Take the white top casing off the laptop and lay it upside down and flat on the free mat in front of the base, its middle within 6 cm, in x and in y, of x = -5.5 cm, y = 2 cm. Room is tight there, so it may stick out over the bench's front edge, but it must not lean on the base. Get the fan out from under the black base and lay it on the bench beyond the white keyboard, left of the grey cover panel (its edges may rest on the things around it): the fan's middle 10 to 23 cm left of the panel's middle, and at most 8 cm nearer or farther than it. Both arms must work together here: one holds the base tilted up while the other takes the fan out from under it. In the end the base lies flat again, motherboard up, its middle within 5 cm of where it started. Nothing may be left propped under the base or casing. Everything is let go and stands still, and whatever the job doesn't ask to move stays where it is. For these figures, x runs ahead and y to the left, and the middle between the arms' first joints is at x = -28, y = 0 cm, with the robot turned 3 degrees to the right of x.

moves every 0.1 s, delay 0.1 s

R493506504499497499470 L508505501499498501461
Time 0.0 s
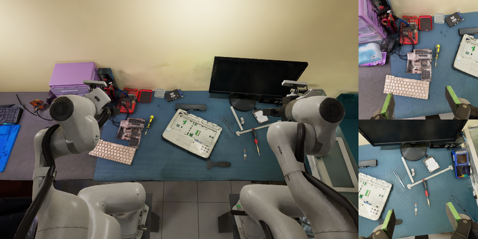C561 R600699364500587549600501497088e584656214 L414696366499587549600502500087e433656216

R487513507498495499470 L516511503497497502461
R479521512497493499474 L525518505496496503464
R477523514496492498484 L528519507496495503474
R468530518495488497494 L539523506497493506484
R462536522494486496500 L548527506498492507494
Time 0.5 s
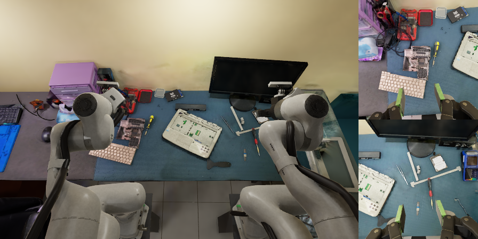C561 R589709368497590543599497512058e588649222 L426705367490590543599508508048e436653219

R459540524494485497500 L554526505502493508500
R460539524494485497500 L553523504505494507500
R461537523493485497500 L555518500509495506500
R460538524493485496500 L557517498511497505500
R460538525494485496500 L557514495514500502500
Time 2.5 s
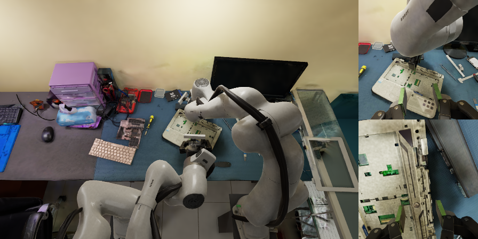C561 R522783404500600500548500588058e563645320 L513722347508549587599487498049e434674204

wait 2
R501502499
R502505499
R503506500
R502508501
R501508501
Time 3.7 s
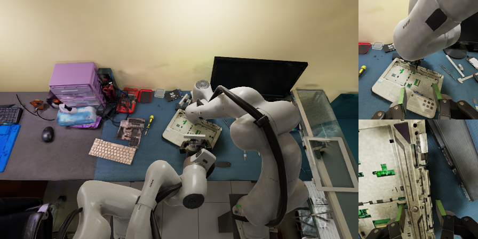C561 R523788404500600500548500588058e563647322 L513722347508549587599486498049e434674204

R500506501
R500506501
R499506501
R499507501
R500500500
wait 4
R500499500
R500499500500500500460
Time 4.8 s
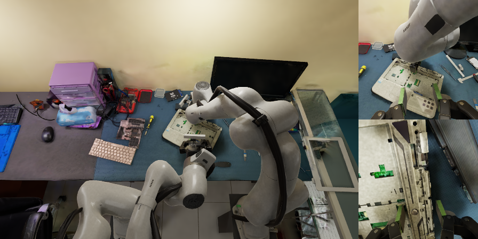C561 R523789404500600500548500588058e562648323 L513722347508549587599486498049e434674204

R500499500500500500460
R500500500500500500460
R501502500500500500460
R501502500500500500460
R501502500500500500460
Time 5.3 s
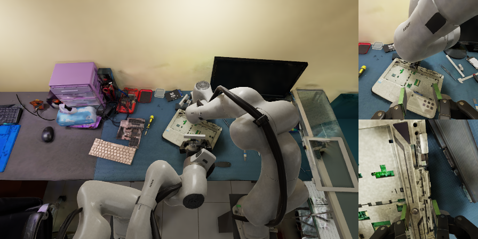C561 R523788404500600500548500588044e563647322 L513722347508549587599486498049e434674204

R501502500
R501502500
R501502500
R501502500
R501502500
R501502500
R501502500
R501502500
R501502500
R501502500
R501502500
R501502500
R501495500
R501488500
R500471502501499504490
R498459502502497509490
R497458503503495515490
R497465503504495518490
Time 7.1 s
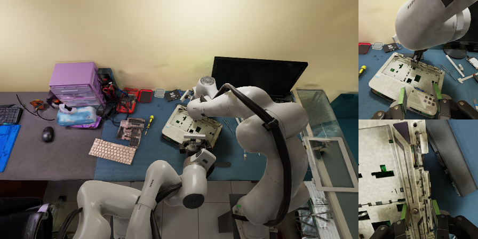C561 R523775405489599502544503590044e568642317 L513722347508549587599486498049e434674204

R494468505505495519490
R494467504505495519490
R493466503505495519490
R494468503505494519490
R495475502505494519490
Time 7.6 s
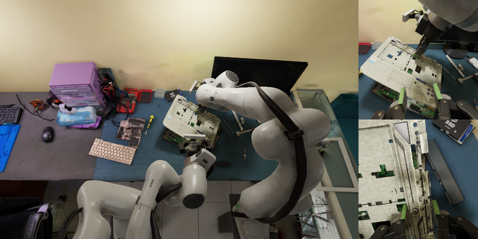C561 R521759408457590509534507594044e576637310 L513722347508549587599486498049e434674204

R494480501504494519490
R495485500505495519490
R494485501505495519490
R494485501505495519490
R494485501505494519490
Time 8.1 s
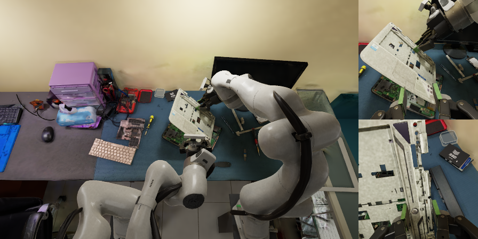C561 R519752408430570510523509597044e581636309 L513722347508549587599486498049e434674204

R495485502505494519490
R495485502505495519490
R496485502505495519490
R495485502506495519490
R496485502505495519490
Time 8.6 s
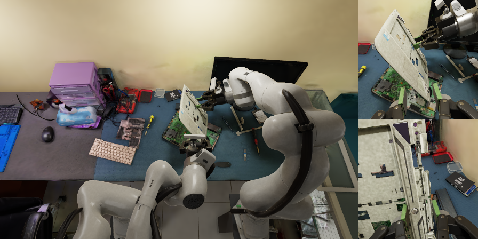C561 R518745409410543507510506599044e586639315 L513722347508549587599486498049e434674204

R496484502505495519490
R496485502505495516490
R497487502504496514490
R497490502503497510490
R498492501502498508490
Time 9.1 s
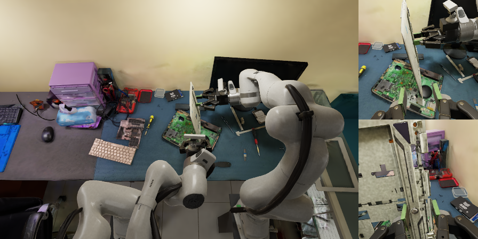C561 R516740409402518502502501600044e591644322 L513722347508549587599486498049e434674204

R499495502501499504490
R498495501
R498496501
R498496500
R499497500
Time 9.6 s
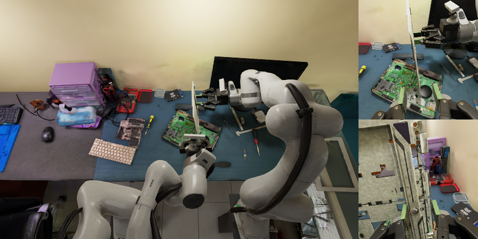C561 R516740409401515502502500600044e592645324 L513722347508549587599486498049e434674204

R499497500
R500498500
hold
hold
L501503512
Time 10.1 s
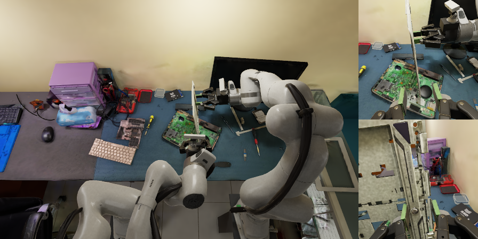C561 R516739409401514501501500600044e592645324 L513722347508549587599486498049e437673205

L502507524
L503510534
L504510534
L504508525
L503507519
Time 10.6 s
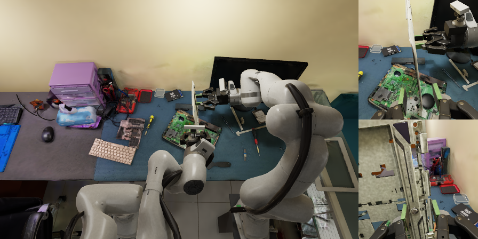C561 R516739409401514501501500600044e592645324 L514726361508549587599486499049e451667211

L502505511
L501503507
L501502502499500500460
L501501500499500500460
L501501500499500500460
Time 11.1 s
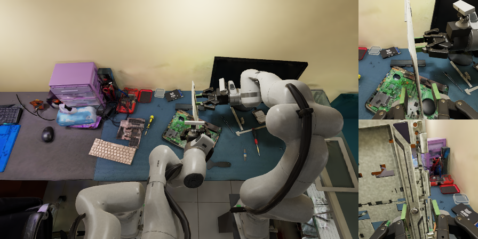C561 R516739409401514501501500600044e592645324 L514727364508549587599486499035e457665215

L500501500500500500465
L500501500500500500475
L500500500500500500485
L500500500500500500495
hold
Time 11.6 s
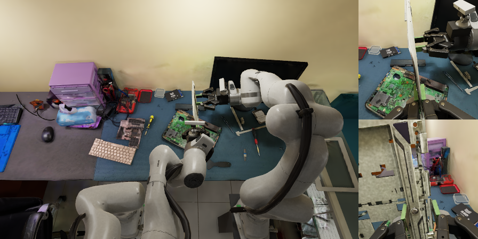C561 R516739409401514501501500600044e592645324 L514727364508549587599487499005e457665215

hold
hold
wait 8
R499500500500500500514
R499500500500500500515
R499500500500500500515
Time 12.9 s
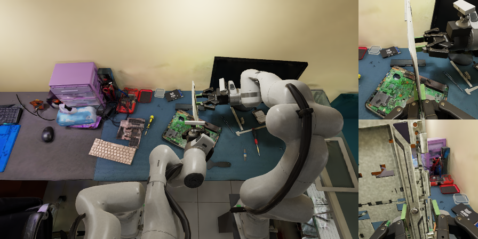C561 R516739409401514501501500600050e592645324 L514728364508550587599487499005e457665215

R501501501500500499508
R502501501
hold
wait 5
R515498500
R530496499
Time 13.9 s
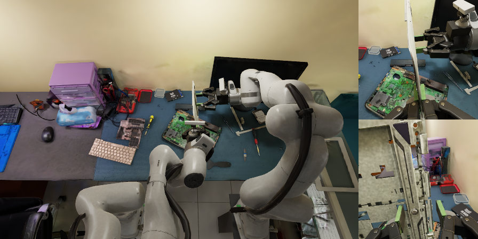C561 R517739409401515501501500600059e593644323 L514727364508549587599487499005e456666213

R545494499497502500500 L497500488502502507496
R548496498494504500500 L494500475505504514496
R543501497491507498500 L491500466506504517496
R540503497488510498500 L490501467506504517496
R532505495486511497460 L490504472506504517496
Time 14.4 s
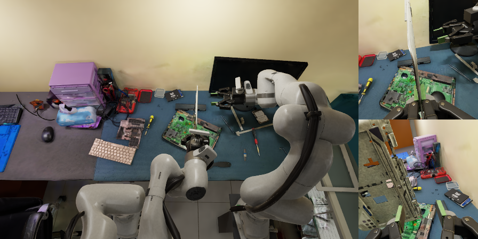C561 R541739409402518509512513598059e597642318 L511727353503544590599510492005e444675206

R526507494486512497460 L491507472506504517496
R514510490486512496460 L489508471506504517496
R506511487486513496460 L489508469505504517496
R500512484486513496465 L488509471506505517496
R499512483486513497475 L488509471506504517496
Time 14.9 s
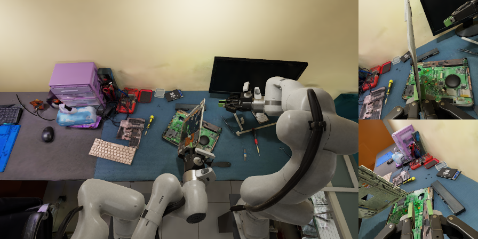C561 R549744404408529525534537586015e594637309 L507731338499535594590541486005e424684200

R498514483486512497485 L488512472506504517496
R499514483486512497495 L488514471506504517496
R498513484486512496500 L488520471506505517496
R499512483486513496500 L486524471506504517496
R498512483486513497500 L486528472505504517496
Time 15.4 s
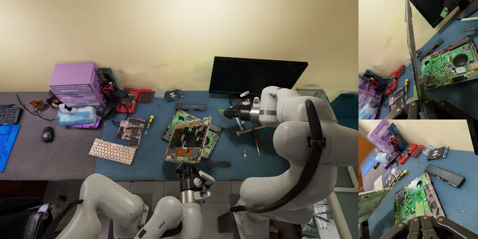C561 R549752395416543535554554564000e588632299 L501739324498524597572568485005e407686202

R498513483486512497500 L487528472506504517496
R499514483486512497500 L487530472506504518496
R499513484486512496500 L485531472506504517496
R498513483486512496500 L485533471506504517496
R498513483486512497500 L485533472506504517496
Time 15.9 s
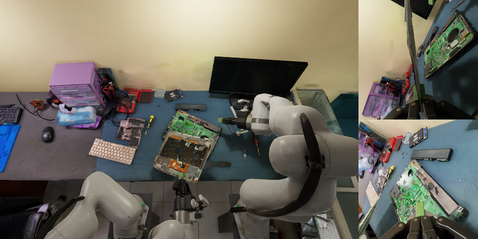C561 R549759386428558539569563535000e583630289 L495754309500514599546588488005e401683206

R499513483486513497500 L485534473506504517496
R499513482485512497500 L485535474506504518496
R498512482485512496500 L486539480506504518496
R498512483486512496500 L488541484506504517496
R499514483486512496500 L491538490506503515496
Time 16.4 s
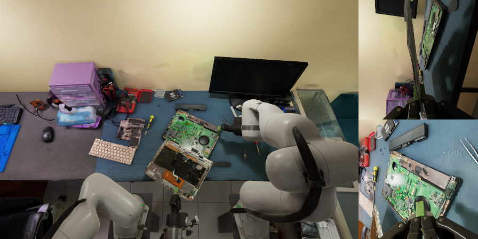C561 R549767377441572536577563500000e579629284 L488773298507504600515599495005e404684204

R498513482486512497500 L493533493505502513496
R499517482485512497500 L494524494503501509496
R499521482485512497500 L495517496502501506496
R499527485487510497500 L497507497501500503496
R499531488489508497500 L498502498
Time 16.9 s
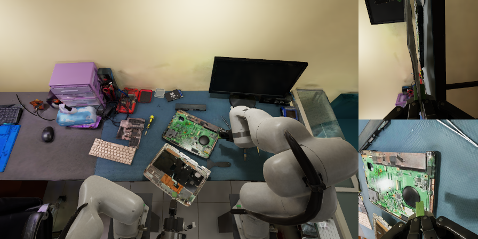C561 R549777367452584527577555468000e577630286 L486784295510500599500600500005e408691200

R499524493493506498500 L498500499
R498517496495505499500 L498500499
R498505499498503500500 L498500499
R499502499 L498500499
hold
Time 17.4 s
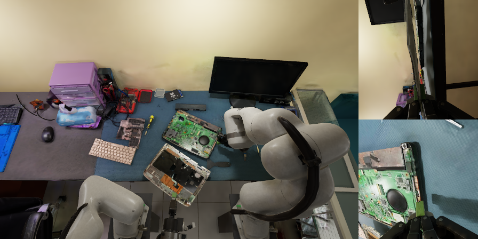C561 R549784365456587524576550458000e577631295 L486784295509500600500600500005e409692200

hold
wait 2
L501506500
L503511500
L505515500
L505514501500499500496
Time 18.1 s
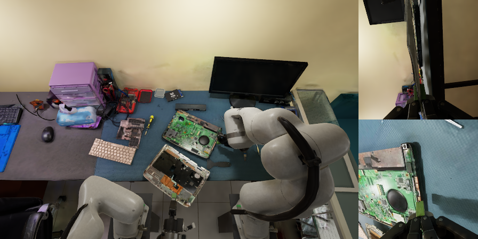C561 R549784365456586524576550458000e577631295 L487787295509500600500600500005e410694199

L503512500
L502510500
L501508500
L501507501
L501505501
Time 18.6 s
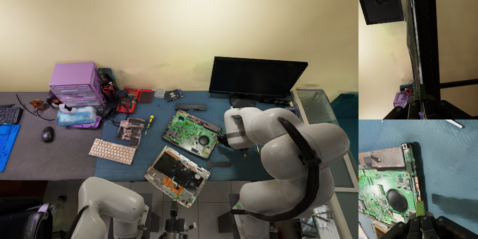C561 R549784365456586524576550458000e577631295 L487792295508500600500600500005e413698198

L501504501
L501503501500500500531
L501502500500500500531
L501501500500500499528
L501501500500501499518
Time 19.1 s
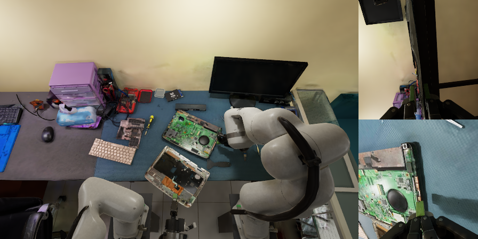C561 R549784365456586524576550458000e577631295 L487793295508500600500600500026e413699198

L501501500500501500509
hold
hold
hold
hold
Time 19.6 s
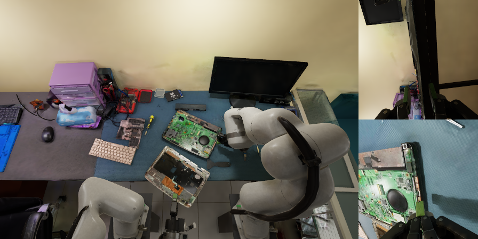C561 R549784365456586524576550458000e577631295 L487793295508500600500600500036e412699198

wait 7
L499500487
L498500474
L496499464
L495498465
L497492481498496496500
L498485494496493493500
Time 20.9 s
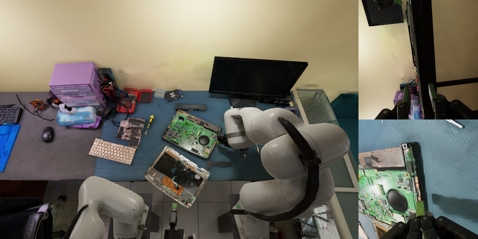C561 R549784365456586524576550458000e577631295 L486792281508501600502600499036e410694199

L499477501493491490500
L498474499492491488500
L498468500489487483540
L498463504487484480540
L502470515486483479539
